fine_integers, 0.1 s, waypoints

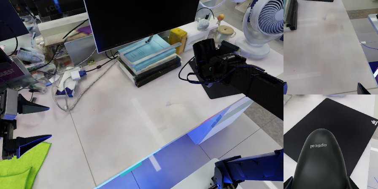R 305 -507 162, 25 -78 -57, -95 -30 0, 64. L 369 109 209, -10 -87 -48, -99 13 -3, 87. Camera 67 -24 600, 52 -30 -80, -50 -87 0
30536,-50659,16203,19191,-14102,10093,6436,36924,10870,20886,14414,-16728,8855,8654

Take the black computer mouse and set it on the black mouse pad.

31673,-54844,14003,19737,-13852,9961,2314,36930,10864,20851,14430,-16720,8804,8760
